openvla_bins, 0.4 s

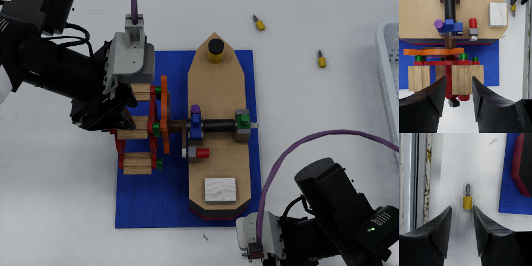R 107 198 818, -70 35 62, -10 -91 39, 30. L -97 -30 726, 76 28 59, 0 90 -43, 33. Camera 860, 1 -37 -93

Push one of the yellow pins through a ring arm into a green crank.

127 129 133 129 127 129 92 132 131 128 132 127 128 102
